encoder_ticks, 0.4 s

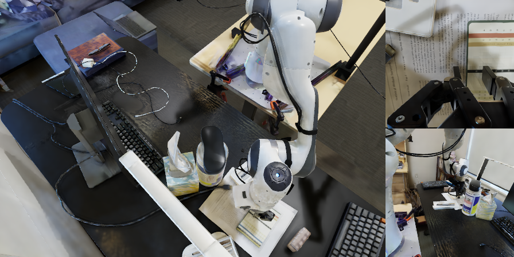R joints 25 44 6 -103 -8 146 36, 556 330 29, 0 0 -100, 0 100 0, 35. Camera 860 320 951, -40 -35 -85, -66 75 0
2329,2544,2118,882,1962,3714,2460,35

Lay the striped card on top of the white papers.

2329,2425,2134,836,1972,3641,2474,69
